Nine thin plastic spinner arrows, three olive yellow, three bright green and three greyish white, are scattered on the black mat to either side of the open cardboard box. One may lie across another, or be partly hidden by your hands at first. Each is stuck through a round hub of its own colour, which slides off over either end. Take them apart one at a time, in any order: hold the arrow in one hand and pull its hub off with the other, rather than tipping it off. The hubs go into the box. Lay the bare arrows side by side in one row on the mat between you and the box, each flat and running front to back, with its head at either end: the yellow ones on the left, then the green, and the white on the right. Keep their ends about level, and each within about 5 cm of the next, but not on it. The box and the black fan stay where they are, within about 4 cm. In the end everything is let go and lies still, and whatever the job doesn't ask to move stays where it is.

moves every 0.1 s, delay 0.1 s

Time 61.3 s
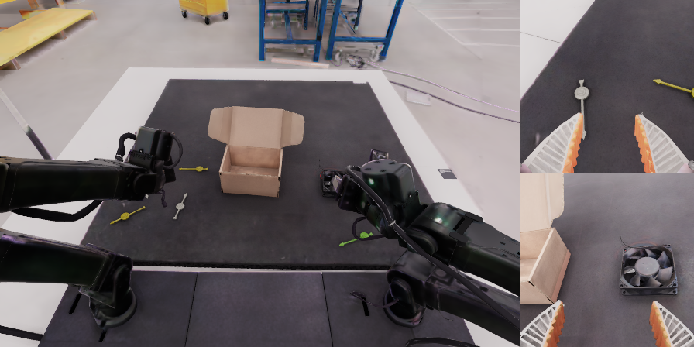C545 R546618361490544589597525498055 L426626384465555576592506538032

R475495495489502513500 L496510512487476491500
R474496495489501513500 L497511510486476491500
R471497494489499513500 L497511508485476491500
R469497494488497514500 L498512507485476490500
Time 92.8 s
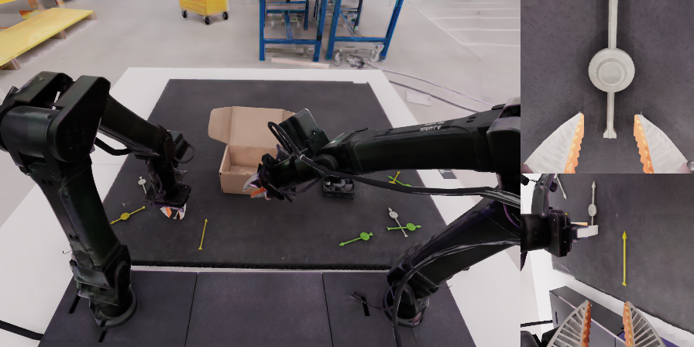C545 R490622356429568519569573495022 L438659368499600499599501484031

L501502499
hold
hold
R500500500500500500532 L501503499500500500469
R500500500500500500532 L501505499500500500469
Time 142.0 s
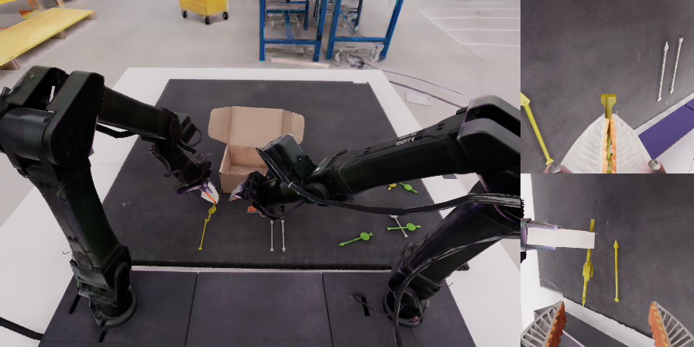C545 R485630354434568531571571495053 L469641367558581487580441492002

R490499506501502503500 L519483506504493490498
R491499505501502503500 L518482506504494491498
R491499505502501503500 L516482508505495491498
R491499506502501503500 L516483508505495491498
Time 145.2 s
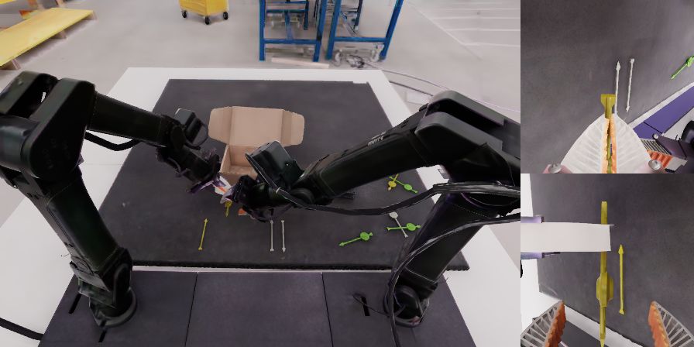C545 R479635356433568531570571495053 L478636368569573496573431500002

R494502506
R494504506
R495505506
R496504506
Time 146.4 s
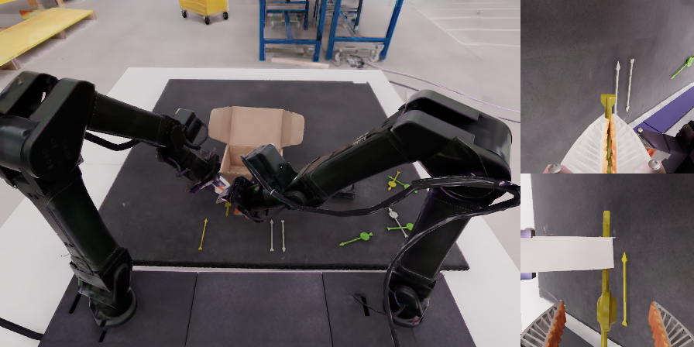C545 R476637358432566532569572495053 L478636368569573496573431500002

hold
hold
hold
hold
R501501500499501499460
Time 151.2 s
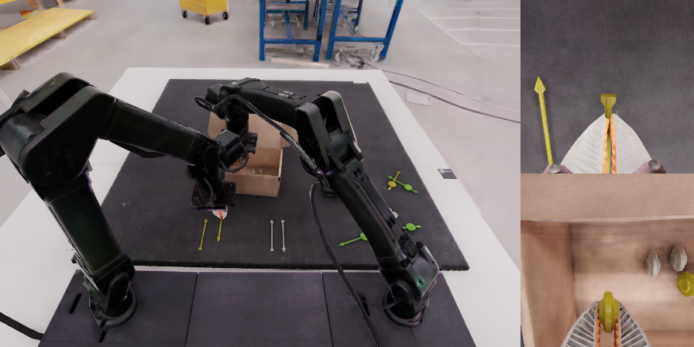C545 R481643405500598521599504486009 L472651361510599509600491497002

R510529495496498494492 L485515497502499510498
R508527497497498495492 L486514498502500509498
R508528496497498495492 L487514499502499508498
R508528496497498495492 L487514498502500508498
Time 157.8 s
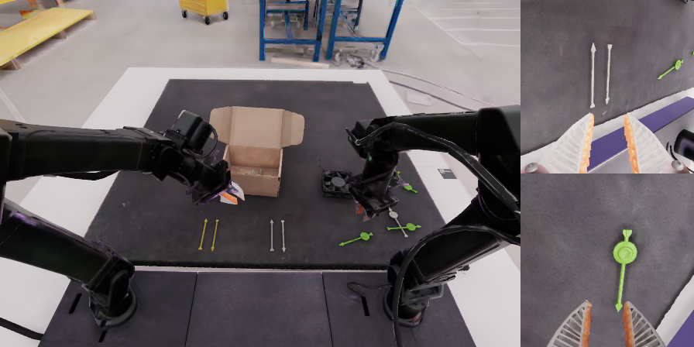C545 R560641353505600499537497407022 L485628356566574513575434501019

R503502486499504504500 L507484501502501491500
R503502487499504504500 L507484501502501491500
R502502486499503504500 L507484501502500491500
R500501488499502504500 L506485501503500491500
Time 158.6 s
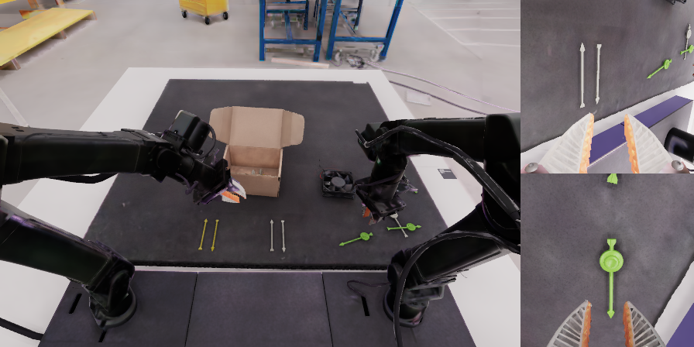C545 R563642351504600499531497405022 L486626356570571513571430501019

R496501491499500503500 L503492501501501496500
R496500492 L502496500
R497500495
R498500496
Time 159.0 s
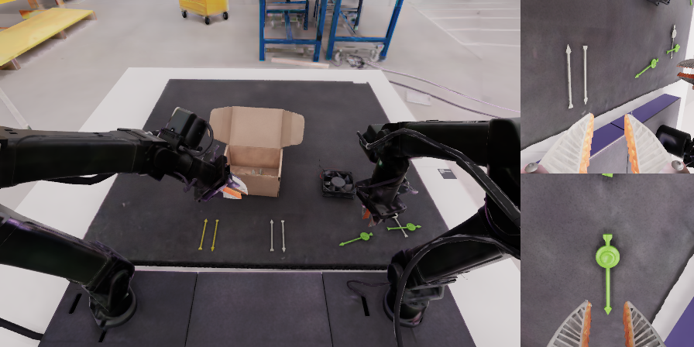C545 R562642350502600499531498405022 L487623356573567514568427499019

R499501496
R500501497
R501500497
R501500498
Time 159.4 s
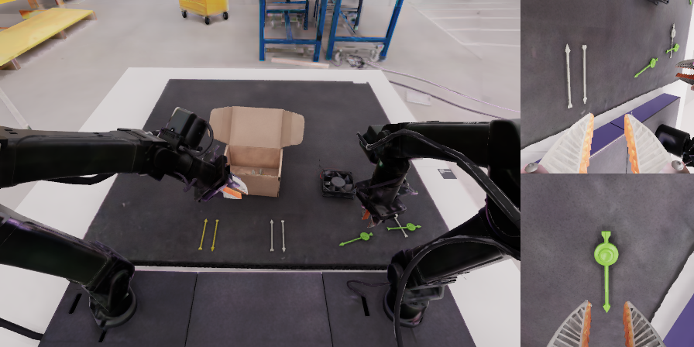C545 R562642349501600498531498405022 L487623356573567514568426499019

hold
hold
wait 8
R495507499500499501510
R490514498500499500510
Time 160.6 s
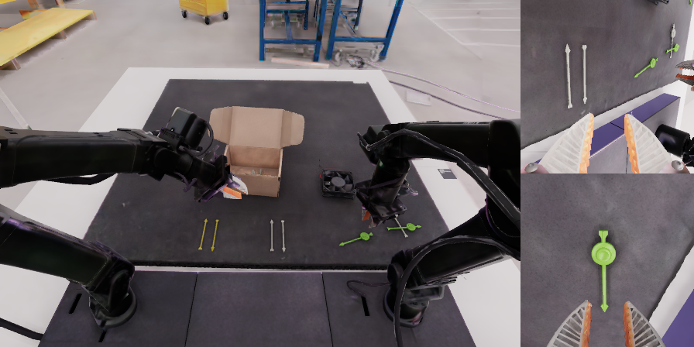C545 R562642349501600497531497405024 L487623356573567514568426499019

R485522498501500500505
R482524504503500501500
R483525509504502501500
R487517513505503501500
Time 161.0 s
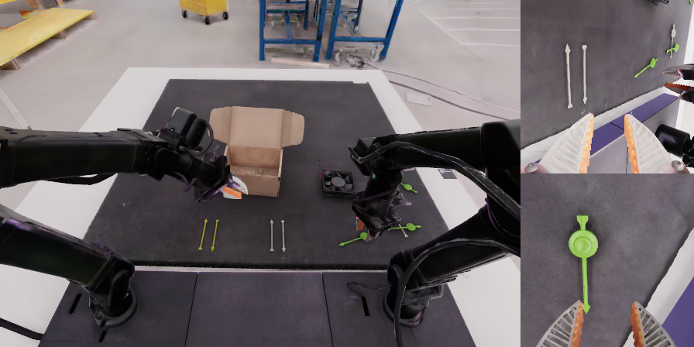C545 R559648344502600493534493406031 L487623356573567514568426499019

R490515514506503501500
R493515514506503501500
R494516512504502501500
R494515512504502501500
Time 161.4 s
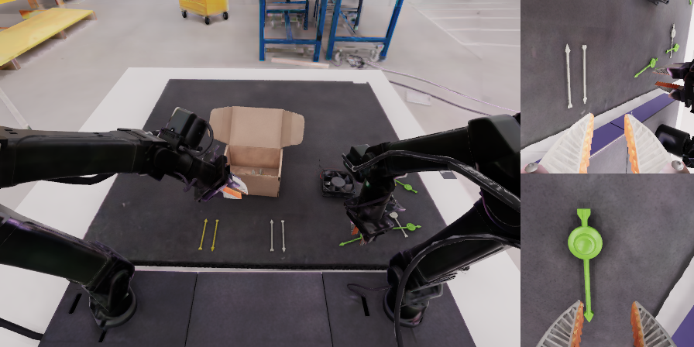C545 R557652344502600494533494406031 L487623356573567514568426499019

R494513512504501502500
R494512511505501501500
R494512511504501501500
R494512511504501501500
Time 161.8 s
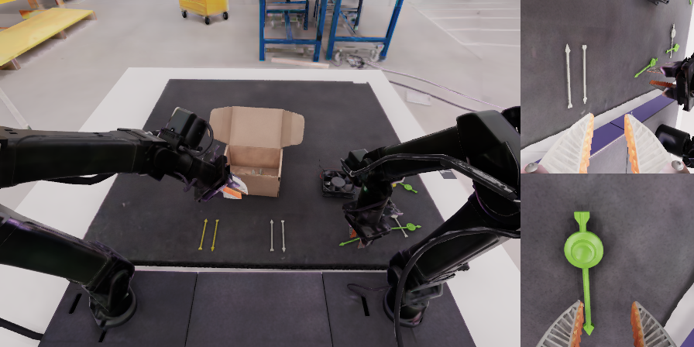C545 R557656344502600495532494406031 L487623356573567514568426499019

R495509511504501501500
R495507510504501501500
R495504510503501501500
R495504509503501501500
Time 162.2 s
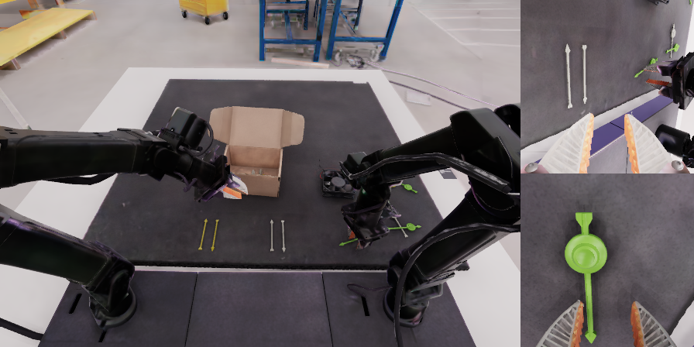C545 R557657345502600496532495405031 L487623356573567514568426499019

R496504508
R496503508503500501500
R497503507
R497502505
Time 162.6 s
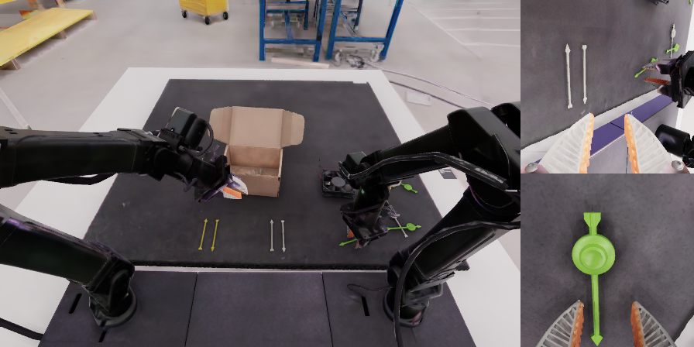C545 R556658346501600497532497405031 L487623356573567514568426499019

R498501503
hold
hold
hold
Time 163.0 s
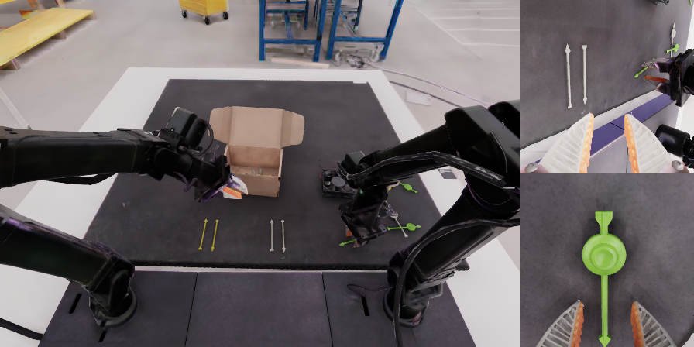C545 R556659347501600498532498405031 L487623356573567514568426499019

R500503500
R500506500
R500506499
R501504499
R501502499
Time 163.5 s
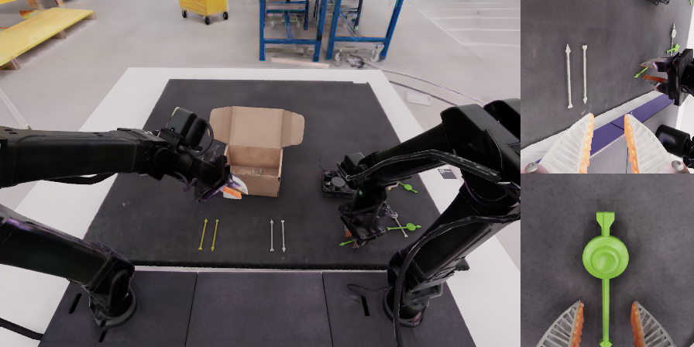C545 R556660347501600498532498405031 L487623356573567514568426499019

R501502499
R500502499
R501502499
R501502499
R501502499
R501502499
R501502499
R501502499
R501502499
R501502499
R501502499
R500503499500500500469 L500500500500500500534
R501503499500500500469 L500500500500500500534
R501503497499500500489 L500500500500500500517
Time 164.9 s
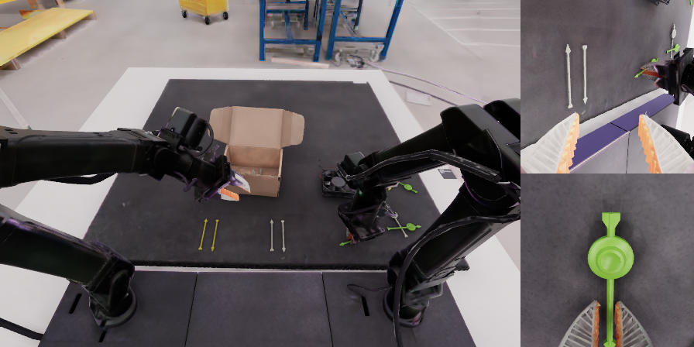C545 R555660348501600499532499405006 L487623356573567514568427499044

R501501496
R501500496
R501500496
R501499496
R502498496
R501486496 L501501501
R501474496 L501502501
R493463497502495501499 L503503501
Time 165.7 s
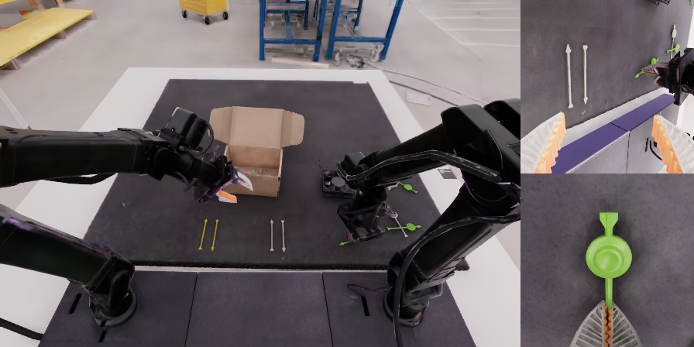C545 R555659347501600499532499405002 L487624356573567513568427500053

R484456499505489502499 L504502501
R475465497507483504499 L505502502
R472475494508480504499 L506502503
R470483494508478505499 L508502503
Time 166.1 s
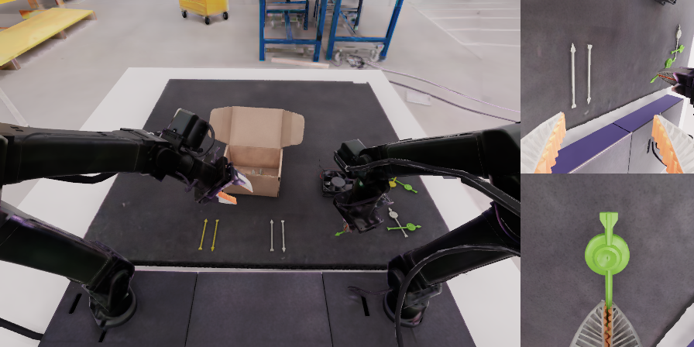C545 R549649349497600508542508410002 L487625356572569513569428502053

R469486496510477506499 L509501503503500498500
R469488498510477508499 L509501504504500498500
R467488501512476509499 L509501504504500498500
R464487505513475511499 L508502503503500498500
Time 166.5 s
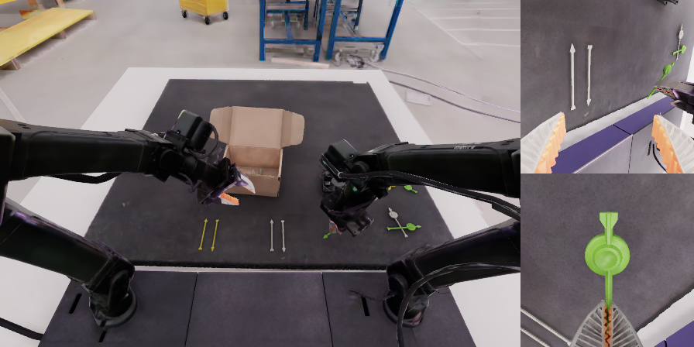C545 R540646346489599513560517422002 L489626357571569513569428502053

R462486506513475513499 L508503503503500498500
R461485507513475514499 L508503502503500498500
R460484507513474515499 L508504502503500498500
R458483507513473516499 L507505501502501498500
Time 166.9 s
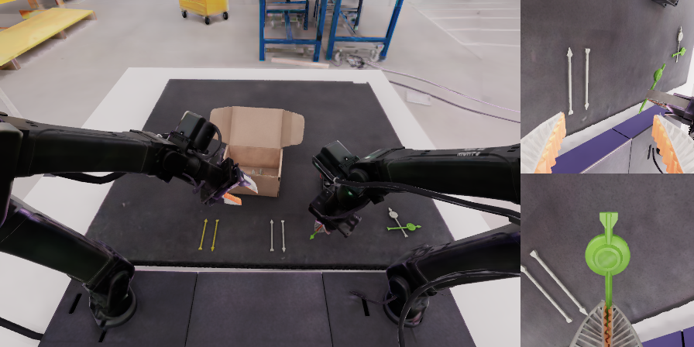C545 R529644346474595517575531441002 L490627357571569514569428501053

R457483507513473517499 L507506501
R457483506512473518499 L507506501
R456484505511472518499 L507505500
R467486504509479514499 L506503500503500498500
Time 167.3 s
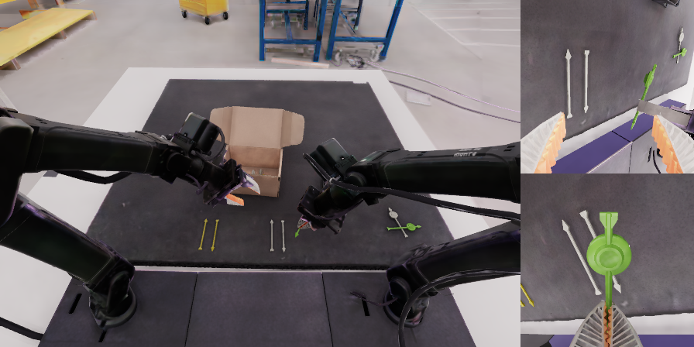C545 R520642346459590516580544459002 L491628358571569513569428502053

R468485504509480514499 L506503500503500498500
R468483505509481514499 L505504500
R468484505508481513499 L504506500
R474483506508485511499 L503506499
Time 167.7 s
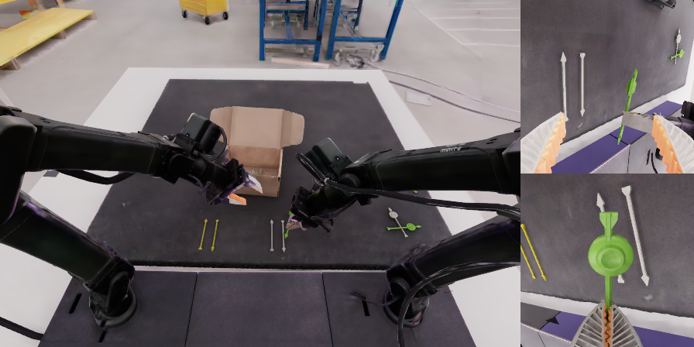C545 R513641346448585510581552473002 L493628358572568514569427501053

R475480509508487512499 L503506498
R475478511509488512499 L503506498
R474478511508489512499 L503506498
R476478511508489511499 L503506498
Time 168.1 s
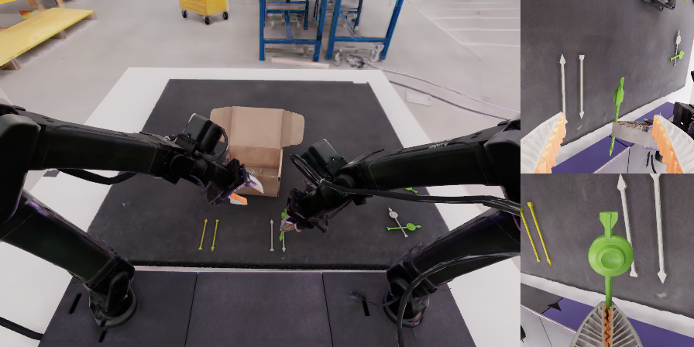C545 R509642344443582504580557480002 L493628359572568514568427501053

R476478511508489511499 L503506497
R476479511508489511499 L503506497
R478480510508490511499 L502506497
R481480510508492510499 L502506498
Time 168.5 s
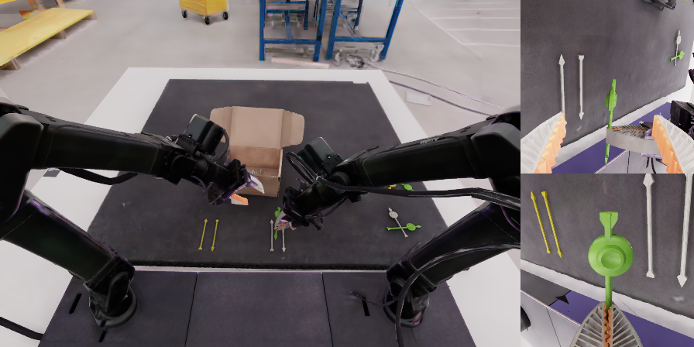C545 R506641345439579500578560485002 L494629359572568515568427501053

R483480510508494509499 L501506497
R485481511508495508499 L501506497
R486482511508495507499 L501505497
R487483511507496506499 L501502499
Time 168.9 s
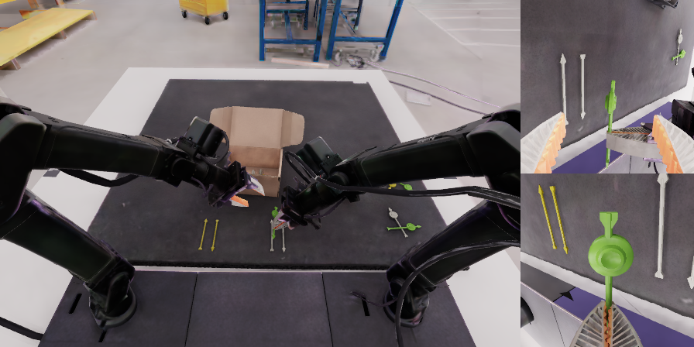C545 R505640345437578499577563488002 L494630358572568514568427500053

R487483511507496506499
R489485509506497505499
R494492504504498504499
R497497501502498502499
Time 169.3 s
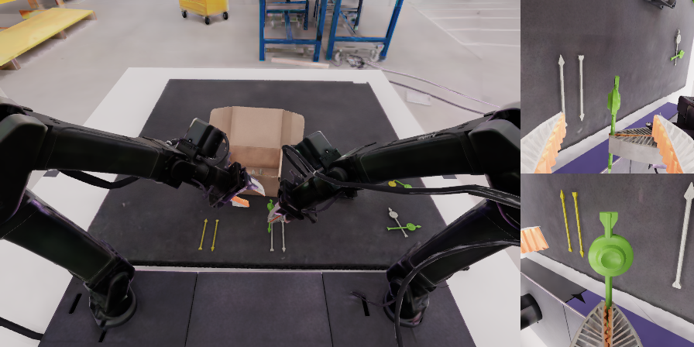C545 R502636347434575501574566493002 L494630358573567515568426499053

hold
hold
hold
hold
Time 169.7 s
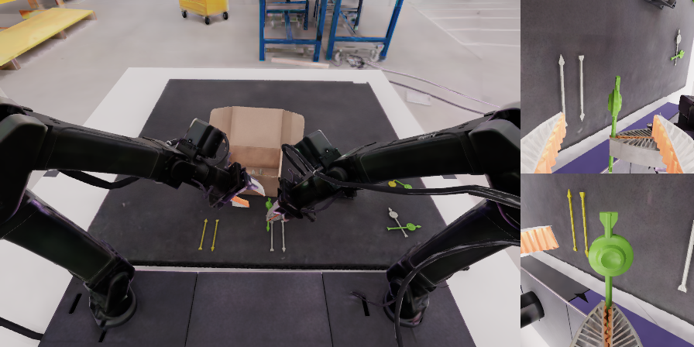C545 R501636347432574501574568495002 L494630358573567515568426499053

L503502500
L507503500500501500500
L512505500502502500500
L516504502503502500500
L513501504503501499500
L512500505504501498500
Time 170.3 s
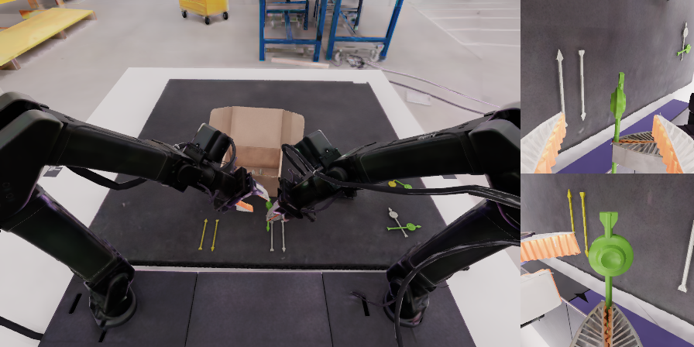C545 R501636347432574501574568495002 L497633357572568512569428498053

L512498507504500498500
L513499506504501498500
L510498505503500498500
L509497506503500498500
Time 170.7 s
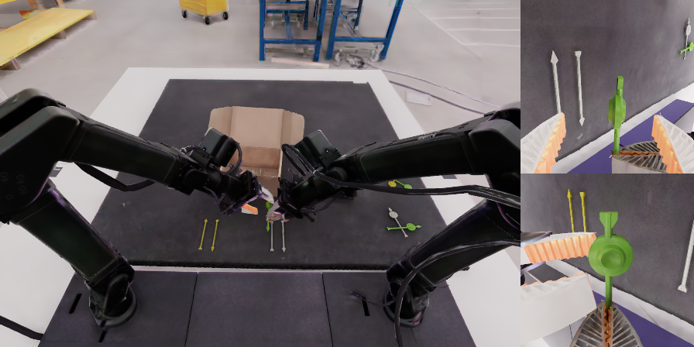C545 R501636347432574501574568495002 L500636357572568512569428496053

L508497506503499498500
L509501505
L509502505
L508501504
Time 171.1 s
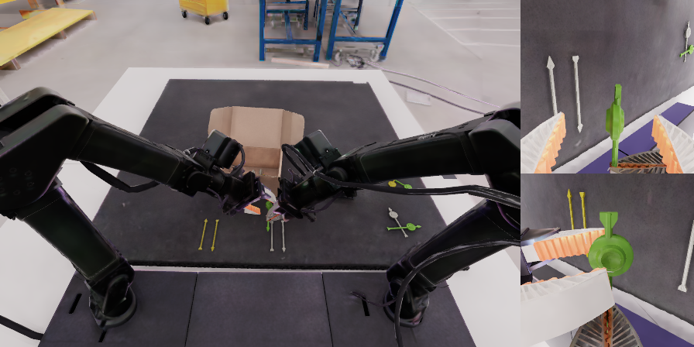C545 R501636347432574501574568495002 L501637358572568514569428496053

L506498502
L505496501
L504496500
L504496500
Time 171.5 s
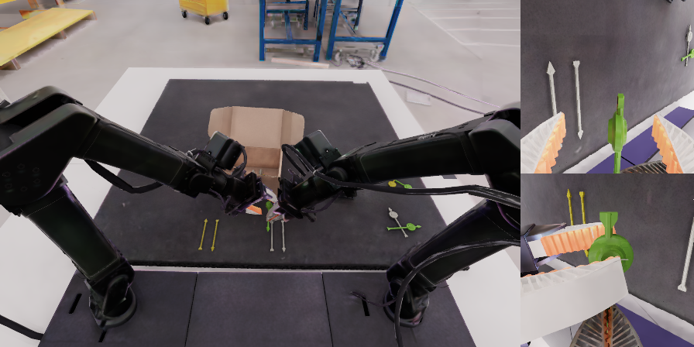C545 R501636347432574501574568495002 L502638358572568515569428496053

L504496500
L504496500
L504497499
L503497499
L503497499
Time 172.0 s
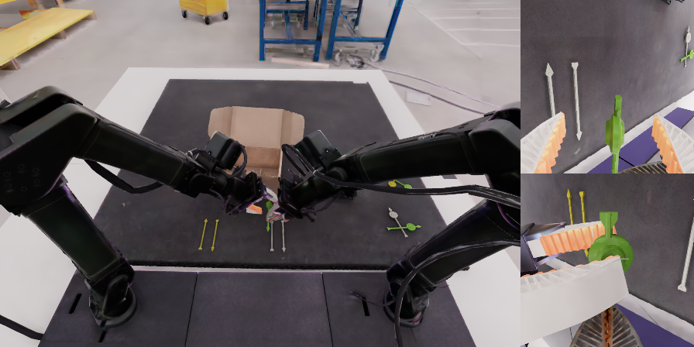C545 R501636347432574501574567495002 L502637359572568516569428496053

L503498499
L503498499
L503498499
L502498499
L502498499
L502498499
L502498499
L502498499
L502498499
L502498499
L502498499500501499460
L502498499500501499460
L499500502500500500466
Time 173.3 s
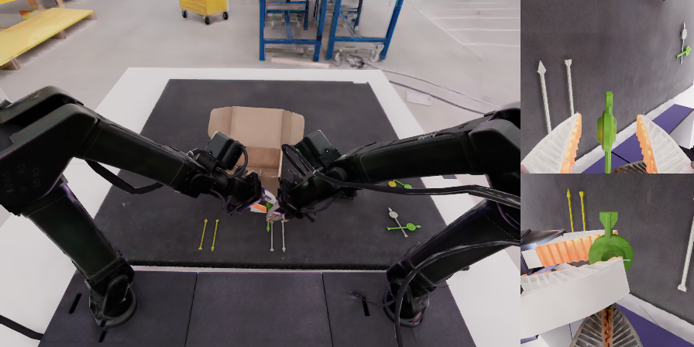C545 R501636347432574501574568495002 L504637357574566514567426494024

L495501507500498501486
L496500507501498501491
L497500506501498501491
L498500505501499501491
L498499505
L499499512
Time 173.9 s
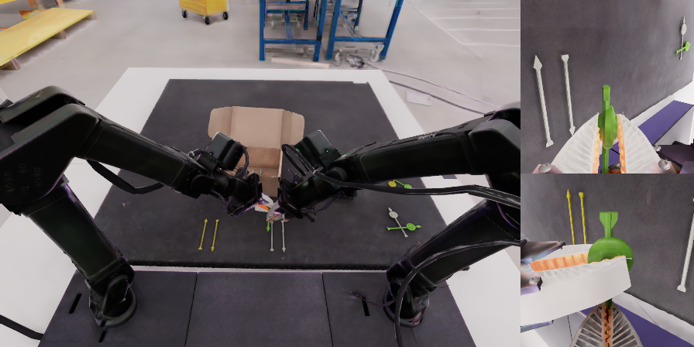C545 R501636348433574502574567495002 L504637357574567513567426494009

L499499519
L501498530
R501500498 L502498535
R501501497 L501498537500501503491
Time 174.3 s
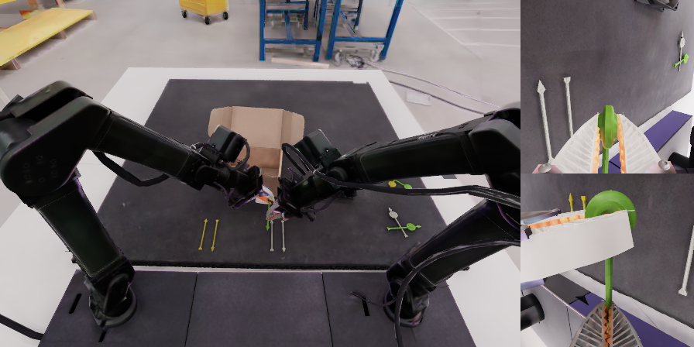C545 R501636348432573503573568496002 L504636365573567515568427495010

R501501497 L499498536500501505491
R501504498499500495499 L490502527499502514491
R500507498499501491499 L481509519497502522491
R499511499499501485499 L475512515496501528491
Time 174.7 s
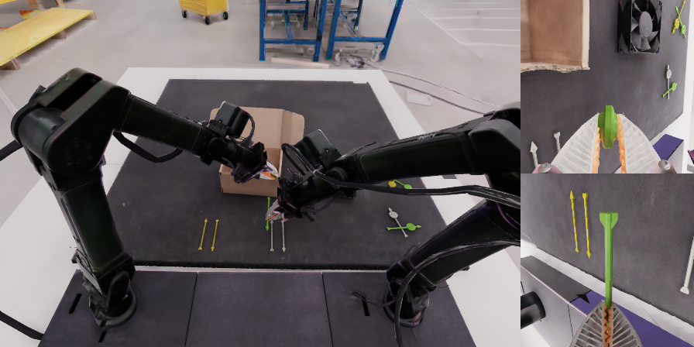C545 R501636347432574501574568496002 L507630380572566518569428491010

R498512503500501480499 L469516515496500532491
R499514506501503477499 L464520514496499535491
R502516506501504475499 L461522514495498537491
R506518504501504473499 L460522513495498537491
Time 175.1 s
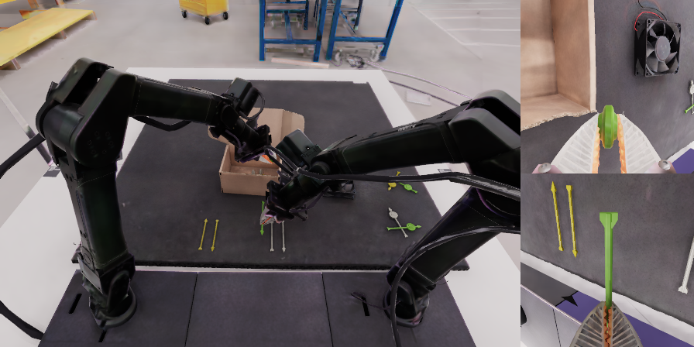C545 R497639347444583498583556498002 L505627390558579520582443488010

R507519504501505472499 L459520513495498538491
R508518504501505472499 L458524512495498538491
R509518504501504472499 L457526511495498538491
R511519504501504472499 L459538507494498537491
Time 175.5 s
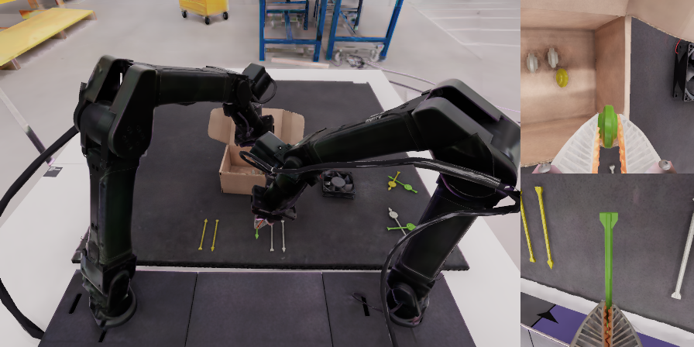C545 R494643347462593498593538498002 L501627400536591523593466487010

R511520504502504471499 L462546503493498535491
R512522502502504473499 L468550496493499529491
R513522502502504475499 L472547491493499523491
R515520502502504478499 L476539489495499518491
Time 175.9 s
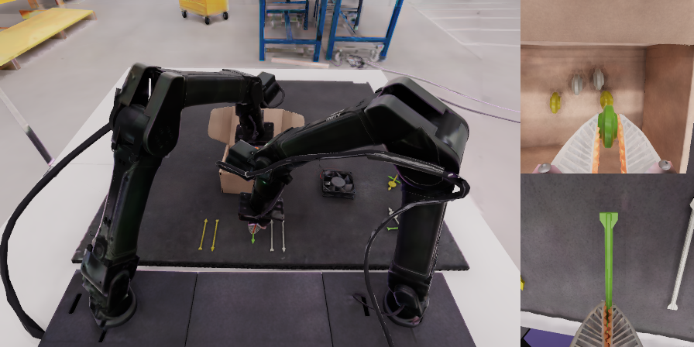C545 R492649347483598497598517498002 L496637406515597521599487489010

R515512503502503483499 L480527489496499514491
R515510503503503487499 L482526489496500512491
R514509503503502489499 L483528487496500511491
R512511502503502490499 L484531487495500510491
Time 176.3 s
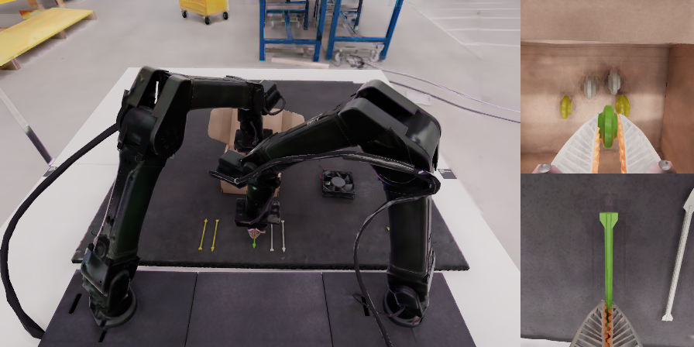C545 R493654347493600497600507497002 L494641406510597521599492490010

R511512502502502491499 L484532487496500510491
R510510503503502492499 L486530489496500509491
R509510504503502493499 L486528489497499509491
R508510504503502493499 L486527490497499509491
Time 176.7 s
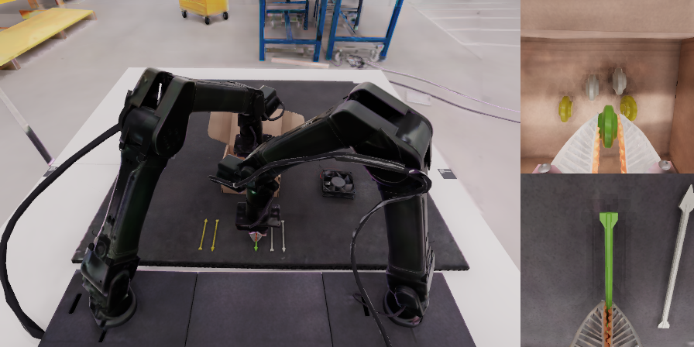C545 R494656347496600496600504496002 L494645406509598519599493489010

R507510504503501494499 L485527489497499509491
R506508505504501494499 L485525488497499509491
R505505505504501495499 L485522488496499509491
R505504505504501495499 L485520489496499509491
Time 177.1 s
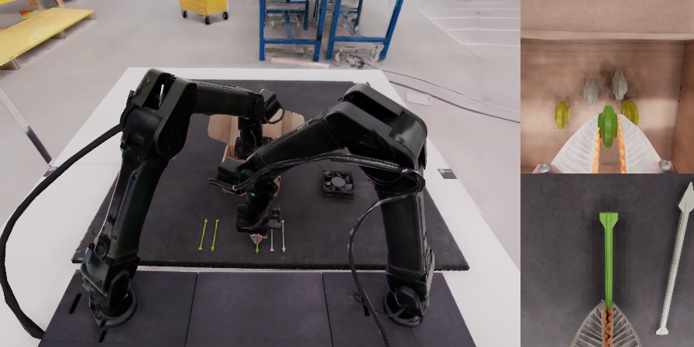C545 R495658347498600496600502496002 L494647406509598520599493489010

R505503505504501496499 L486518489497499509491
R505503505504501496499 L486518489497499509491
R505503505504501496499 L486517489497499509491
R505503504503501496499 L488515489497499508491
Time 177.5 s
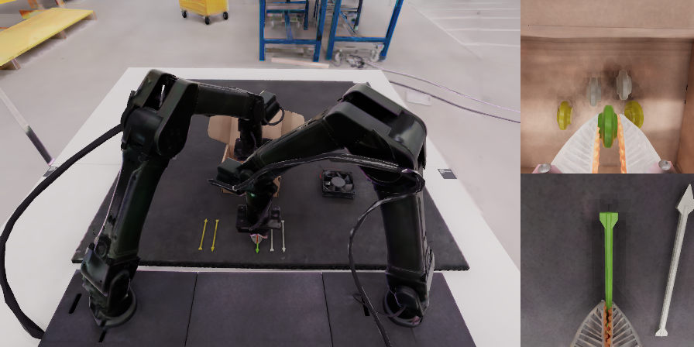C545 R495658347499600497600501496002 L493649405507598519599495489010

R504503503503501497499 L491511491497500506491
R502501502 L495505493498500504491
L498501496
L498500496
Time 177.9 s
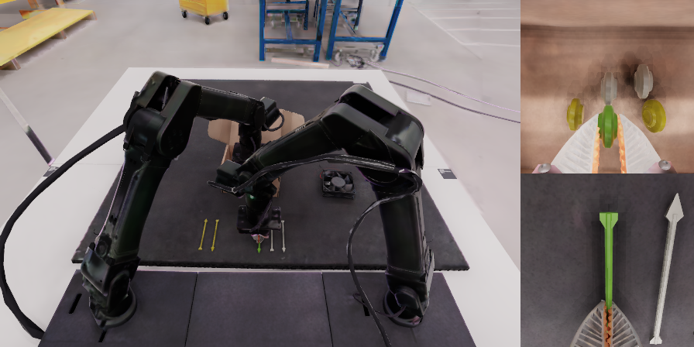C545 R496659348502600499600498495002 L491652404502598518599500490010

L498501496
L498500496
L498500497
L499500498
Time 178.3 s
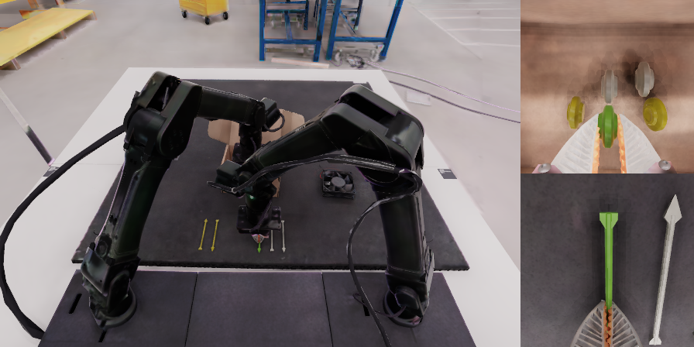C545 R496659348502600500600498495002 L491652404501598518599501489010

hold
hold
hold
hold
